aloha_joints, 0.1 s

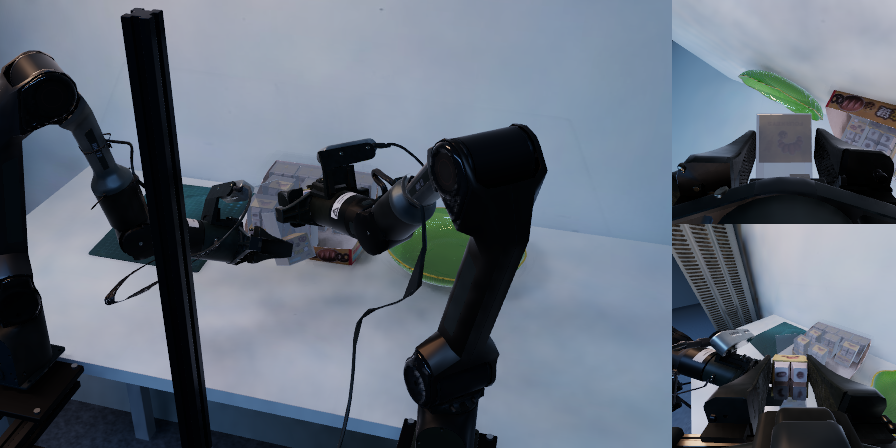R joints 41 76 -25 -11 -35 10, 263 -27 219, 63 73 -26, 74 -67 -7, 42. L joints -43 100 -22 9 -54 -34, 258 9 119, 57 -74 -37, 56 68 -48, 47. Camera -732 -358 803, 82 23 -52, 26 -96 0
[-0.751, 1.740, -0.377, 0.159, -0.944, -0.589, 0.47, 0.713, 1.330, -0.436, -0.185, -0.607, 0.168, 0.42]

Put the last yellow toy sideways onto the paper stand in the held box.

[-0.751, 1.740, -0.377, 0.159, -0.944, -0.589, 0.37, 0.708, 1.324, -0.469, -0.221, -0.555, 0.202, 0.32]
